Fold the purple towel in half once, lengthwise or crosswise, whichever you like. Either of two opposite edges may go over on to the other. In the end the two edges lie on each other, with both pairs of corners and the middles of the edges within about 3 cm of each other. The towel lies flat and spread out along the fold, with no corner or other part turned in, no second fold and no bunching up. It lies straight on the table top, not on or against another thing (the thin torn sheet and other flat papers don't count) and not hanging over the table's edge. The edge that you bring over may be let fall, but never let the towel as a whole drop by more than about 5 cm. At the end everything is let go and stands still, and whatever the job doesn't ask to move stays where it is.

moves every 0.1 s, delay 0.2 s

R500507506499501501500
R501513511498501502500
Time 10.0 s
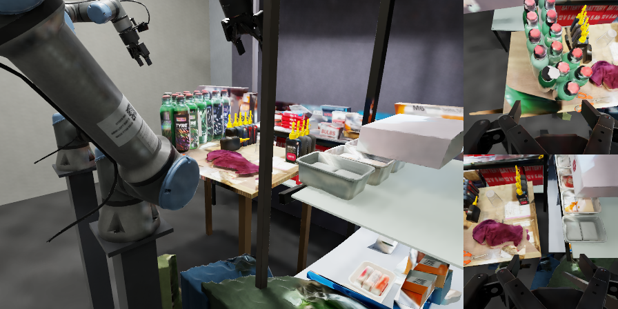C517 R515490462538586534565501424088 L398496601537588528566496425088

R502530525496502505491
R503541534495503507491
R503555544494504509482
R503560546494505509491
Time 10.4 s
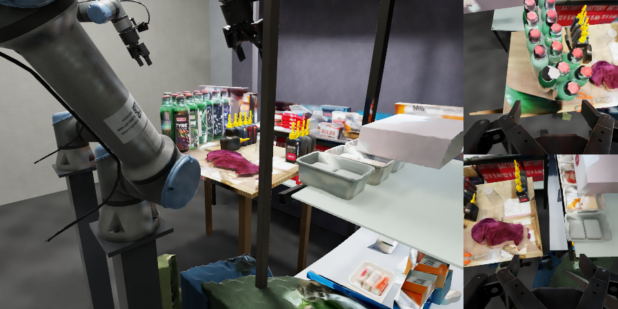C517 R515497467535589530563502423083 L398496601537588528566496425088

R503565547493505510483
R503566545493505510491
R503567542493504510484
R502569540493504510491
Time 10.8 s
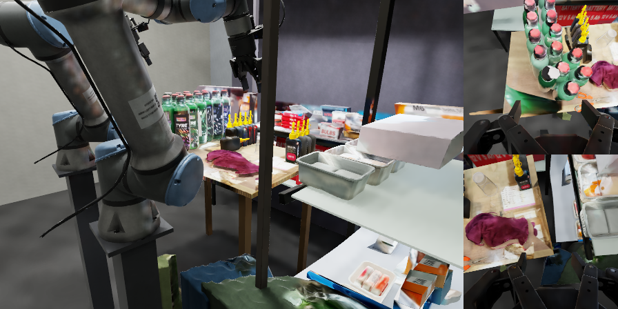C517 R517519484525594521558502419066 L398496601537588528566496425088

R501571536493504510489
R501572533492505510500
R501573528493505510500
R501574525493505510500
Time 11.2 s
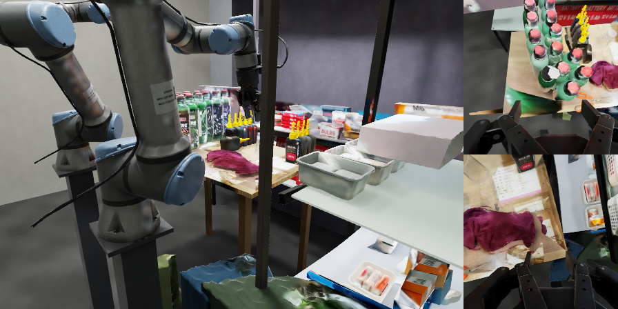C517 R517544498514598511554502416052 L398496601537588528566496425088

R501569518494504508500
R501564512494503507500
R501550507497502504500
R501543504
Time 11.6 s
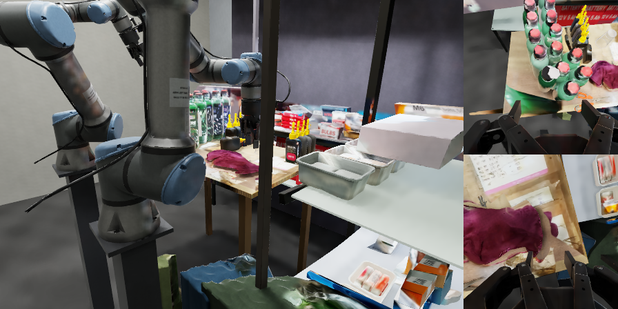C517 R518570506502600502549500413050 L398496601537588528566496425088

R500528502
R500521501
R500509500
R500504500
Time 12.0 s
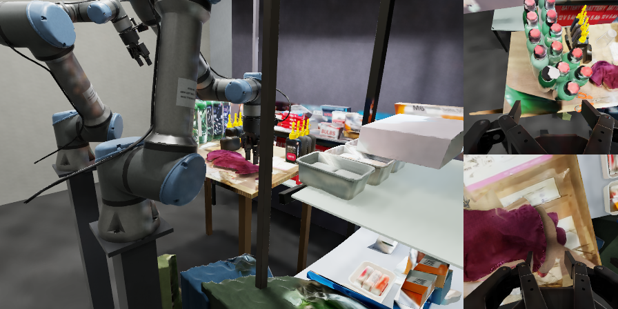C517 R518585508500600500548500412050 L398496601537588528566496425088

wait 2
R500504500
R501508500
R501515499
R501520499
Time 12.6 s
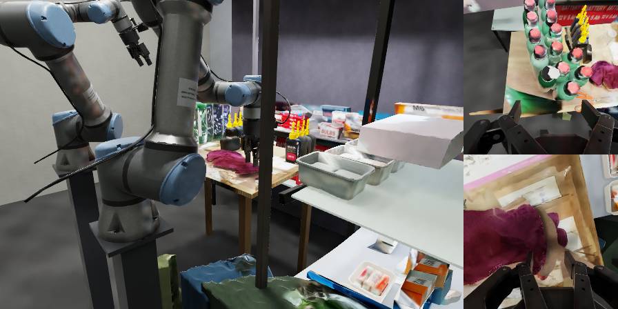C517 R518587508500600500547500412050 L398496601537588528566496425088

R500520499500501500500
R500518500
R500514499
R500512499
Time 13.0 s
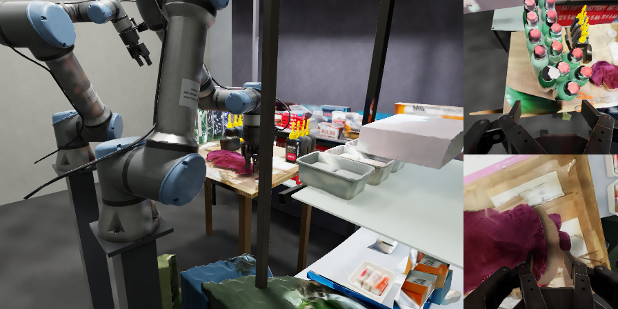C517 R518593508500600500547500412050 L398496601537588528566496425088

R500508499
R500506500
R500503500500500500460
R500501500500500500460
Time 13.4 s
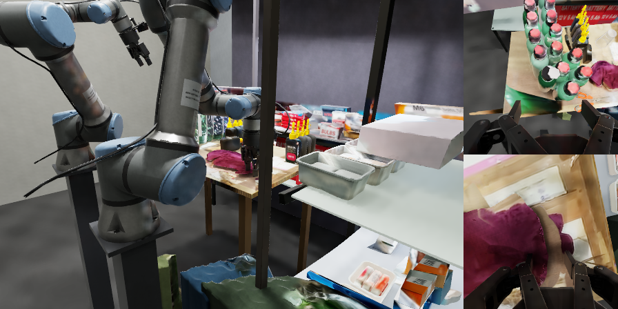C517 R518597508500600500547500412050 L398496601537588528566496425088

R500500499500500500460
R500501498500500500466
R500501498500500500481
R500500500500500500490
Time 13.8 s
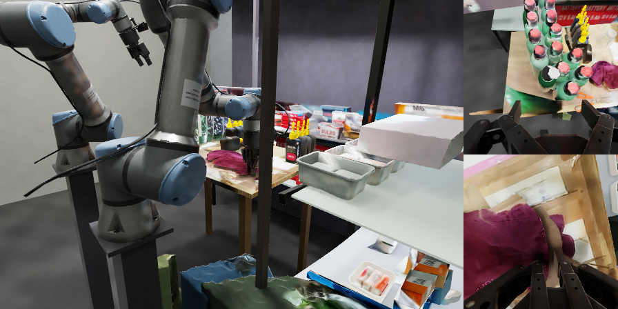C517 R518597508500600500547500412014 L398496601537588528566496425088

R500500500500500500492
R500500500500500500492
R500500500500500500492
hold
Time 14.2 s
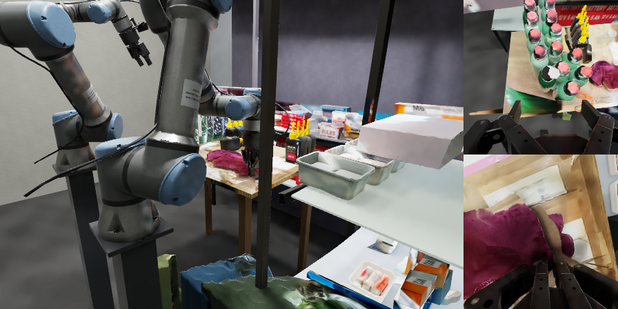C517 R518597508500600500547500412009 L398496601537588528566496425088

R500493500
R500487501
R499471504501500498492
R498460506502500497492
R494448512502499496492
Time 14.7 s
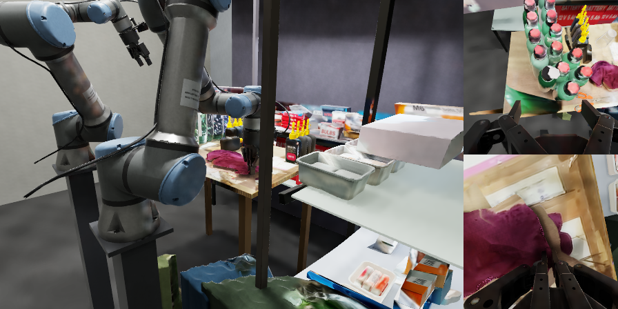C517 R518595508500600500547500412009 L398496601537588528566496425088

R491444516502499497492
R486444524502498497492
R482447528502497497491
R477455536502496497492
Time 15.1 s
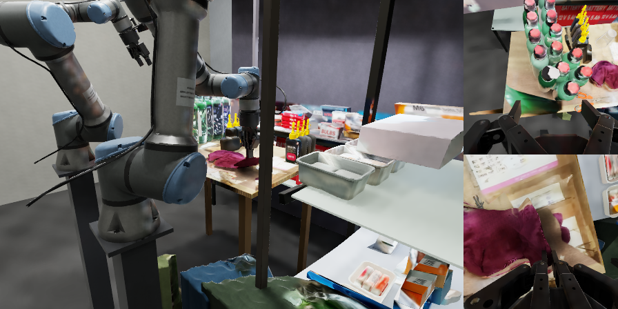C517 R515577512504600502548500412009 L398496601537588528566496425088

R473460541502497498492
R470470546501497499491
R468476548501496499491
R467491550500496499492
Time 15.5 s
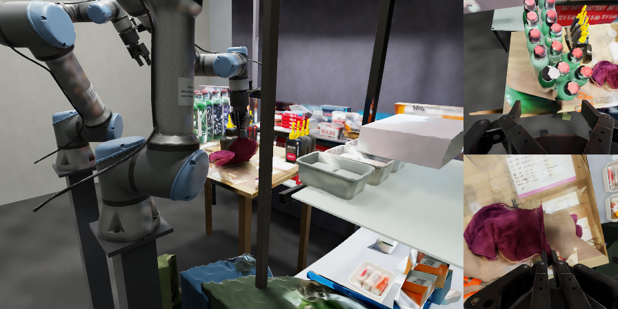C517 R507561525507600504551500414009 L398496601537588528566496425088

R467500551
R468516550500498500492
R470524547
R472535544500498501491
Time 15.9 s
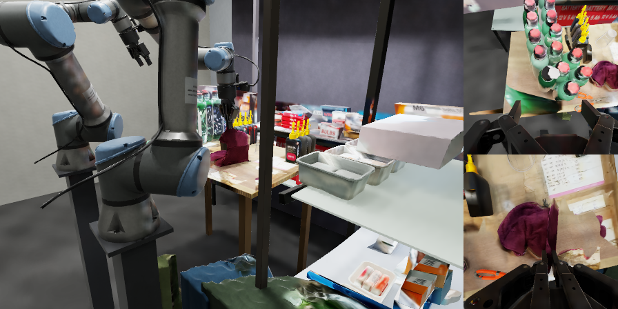C517 R495557543507600505554500416009 L398496601537588528566496425088

R474537542499498501491
R477540538499496502492
R479539534498495502491
R483537527498496502492
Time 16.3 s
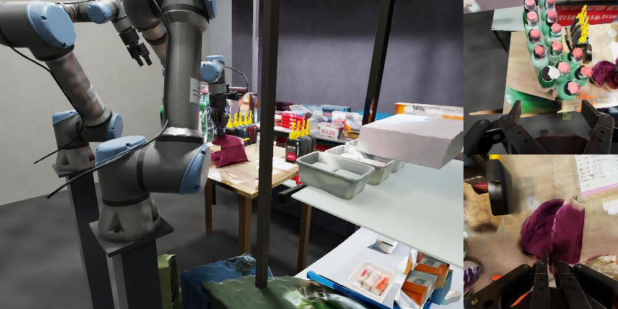C517 R485570559506600505557500418009 L398496601537588528566496425088

R486534522498497502492
R490528515498498503492
R493525511498498503492
R495517507
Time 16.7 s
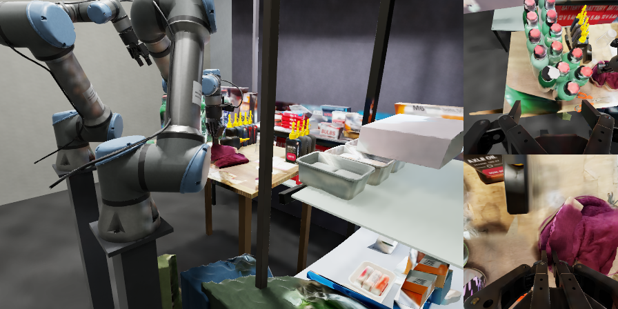C517 R479583568503600502560500420009 L398496601537588528566496425088

R497513504
R498505503
R499503502
hold
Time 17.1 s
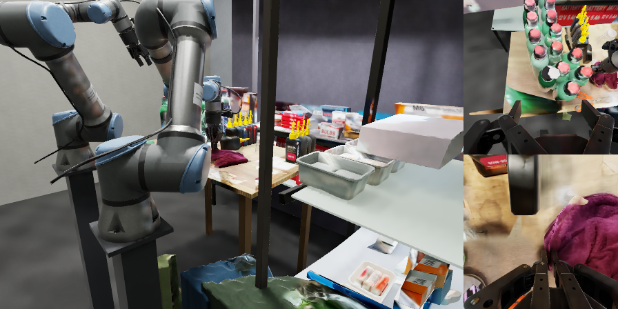C517 R478589571501600501561500421009 L398496601537588528566496425088

hold
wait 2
R500500500500500500520
R500499500500500500520
R500499500500500500520
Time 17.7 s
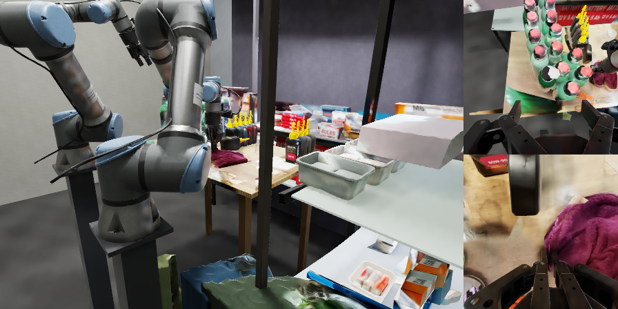C517 R477589571501600501562500421009 L398496601537588528566496425088

R500499500500500500510
R500493499
R500486499
R499468493501501499500
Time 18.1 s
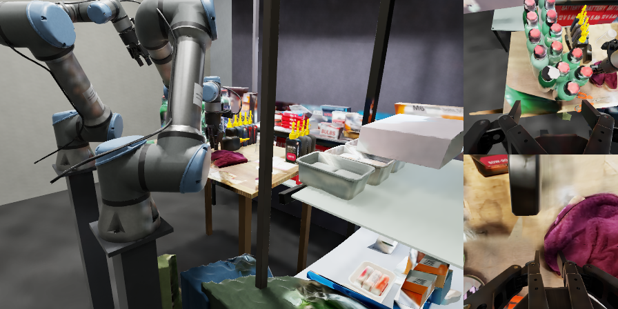C517 R477589571501600501562500421028 L398496601537588528566496425088

R498455488
R497447475503503496507
R497448467504505494507
R496453457505506492515
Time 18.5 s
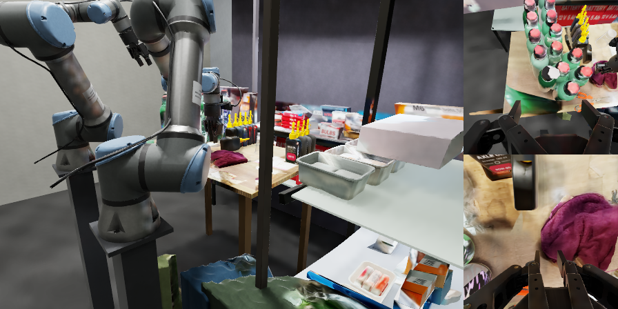C517 R477577568502600502561500420028 L398496601537588528566496425088

R496457454505506493509
R496467456504504494513
R496473461504504495506
R497483473503503496507
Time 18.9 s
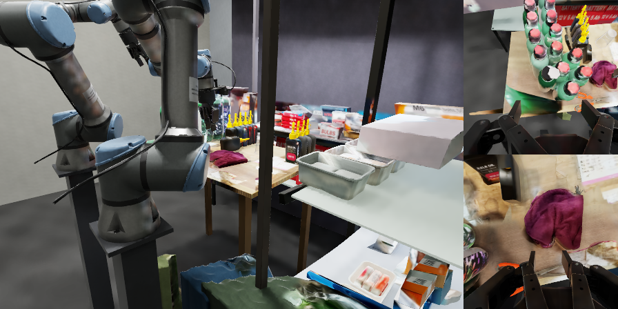C517 R475561553511599507555500416043 L398496601537588528566496425088

R498489481502502497500
R500495492
R500498496
hold
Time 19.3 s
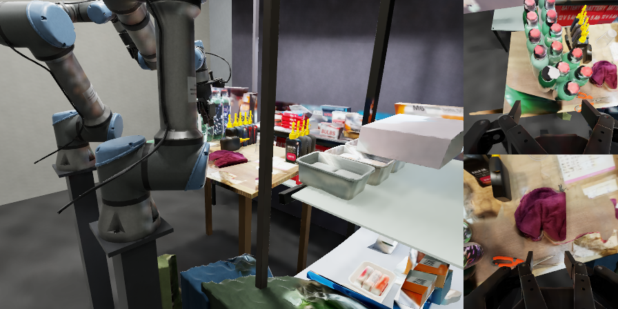C517 R474555544516598510552500415050 L398496601537588528566496425088

hold
hold
hold
hold
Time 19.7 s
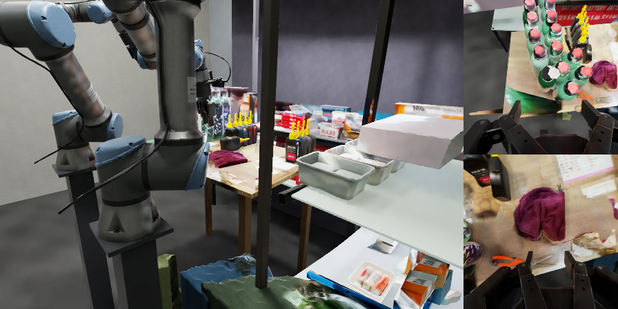C517 R474554543517598510552500415050 L398496601537588528566496425088

hold
hold
hold
hold
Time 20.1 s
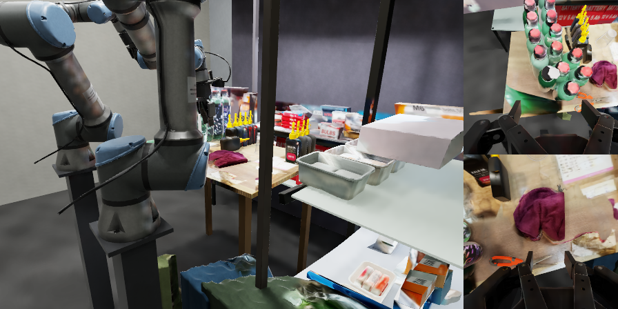C517 R474554543517598510552500415050 L398496601537588528566496425088

hold
hold
hold
hold
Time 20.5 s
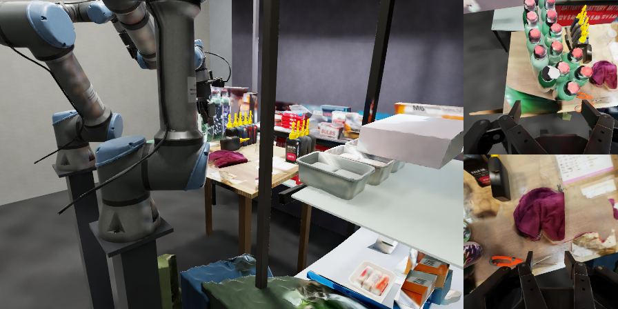C517 R474554543517598510552500415050 L398496601537588528566496425088

done
